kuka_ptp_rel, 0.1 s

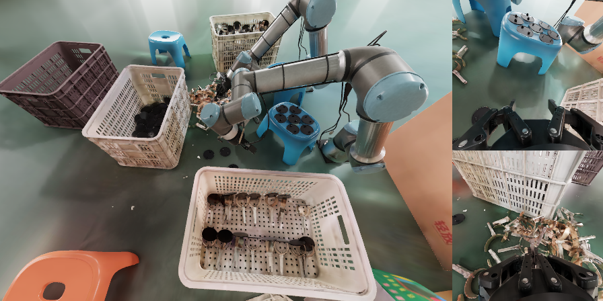R joints 93 -61 112 -176 -84 -192, 681 -109 90, 57 13 -81, 28 -96 5, 9. L joints 83 -61 75 -72 -96 -43, 540 345 175, -53 -5 -84, -54 79 30, 78. Camera 679 757 837, -4 -52 -85, -100 7 0

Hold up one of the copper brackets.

R: PTP_REL {A1 0.01, A2 -1.03, A3 -0.35, A4 1.44, A5 0.00, A6 0.01}
R: GRIP(0.2)
L: PTP_REL {A1 0.51, A2 5.03, A3 -5.57, A4 2.48, A5 -0.15, A6 5.26}
L: GRIP(78.0)
